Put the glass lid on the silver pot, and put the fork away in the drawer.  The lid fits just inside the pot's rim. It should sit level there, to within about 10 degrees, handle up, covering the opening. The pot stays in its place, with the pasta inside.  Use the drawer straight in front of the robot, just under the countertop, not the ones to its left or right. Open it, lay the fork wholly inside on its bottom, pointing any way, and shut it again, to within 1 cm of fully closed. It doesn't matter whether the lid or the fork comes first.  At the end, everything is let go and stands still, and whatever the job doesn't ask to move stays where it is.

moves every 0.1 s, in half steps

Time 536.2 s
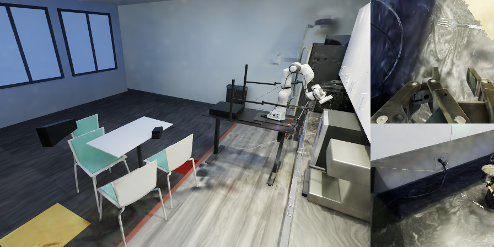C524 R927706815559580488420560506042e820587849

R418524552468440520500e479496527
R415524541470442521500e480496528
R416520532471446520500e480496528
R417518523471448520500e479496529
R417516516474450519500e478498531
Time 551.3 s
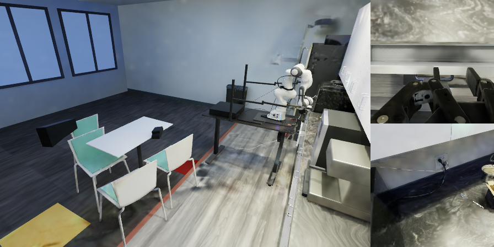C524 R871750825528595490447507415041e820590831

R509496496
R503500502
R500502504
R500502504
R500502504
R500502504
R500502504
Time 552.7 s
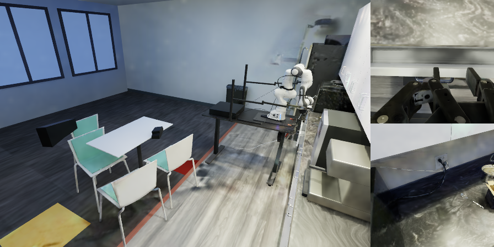C524 R873749824529595490448507415041e821591831

R583492507495494482500e481514455
R615486508491490478500e475522435
R640480510490490475500e468530419
R652474510488488474500e465540402
R656468508489490476500e463552389
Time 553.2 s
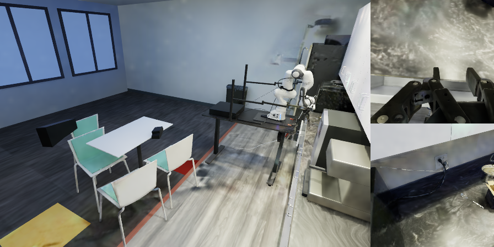C524 R891747826540590485453506412041e819594823

R651466507488492481500e461562381
R642466507489492488500e463574375
R625470508490492496500e467586373
R607474510492492505500e468596374
R588482515497492512500e473604377
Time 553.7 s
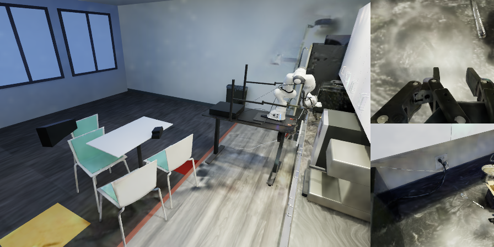C524 R914742827545587479457500410041e816604806

R566490523502490520500e477612382
R545498530506486528500e484616391
R528504539510482532500e487618400
R512508545515480536500e490618411
R501510550518478535500e494614423
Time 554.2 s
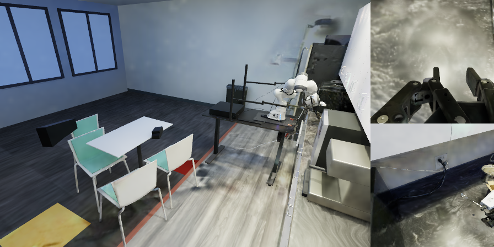C524 R921742833532593483465495406041e815619791

R493508552519476533500e497606434
R488506549520476529500e496594446
R488504542519478526500e496578457
R489502529516484520500e495558471
R492498516510490514500e496540481
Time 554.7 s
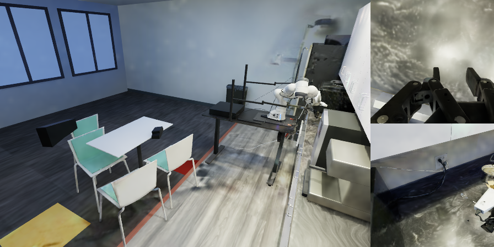C524 R919743840520598493476499403041e816631784

R496496507506492509500
R496496502505494508500
R496496500503496507500
R495496497503496507500
R495496497503496507500
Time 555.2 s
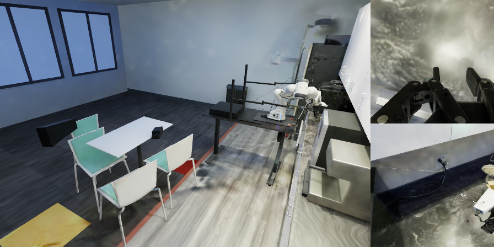C524 R919743841519598495477500403041e816634783

R498496496501496506500
R498496496
hold
hold
hold
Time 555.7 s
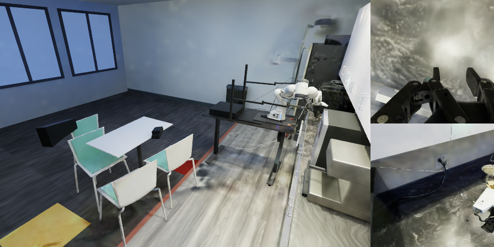C524 R919743841517598496479500402041e816634782

R522498481501500503500
R545496462499502506500
R567496445496502510500
R565496456496500507500
R570500456495500508500
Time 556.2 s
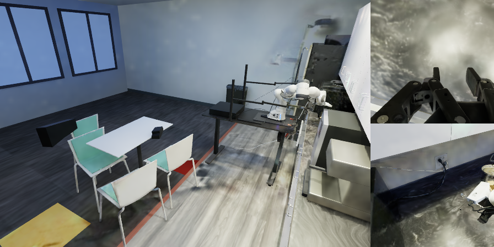C524 R926741834514599495478498402041e819635782

R569506451495500508500
R570508440495500511500
R559510447496500510500
R552512440497500508500
R547516433497500508500
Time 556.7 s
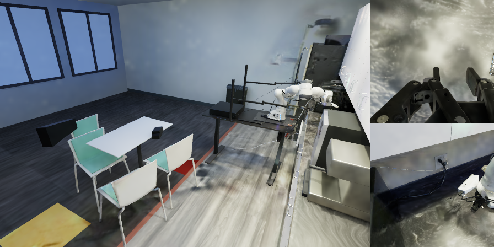C524 R937740824509599492479494402041e827637783

R544518422496500510500
R535518432497500508500
R529518438497502508500
R521518447499500506500
R514518452499500506500
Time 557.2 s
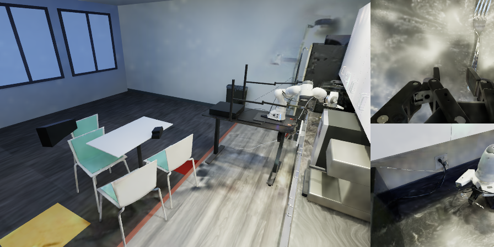C524 R942740812506599491479493403041e830639783

R510518457
R508518465
R506518471
R504518474
R502518478
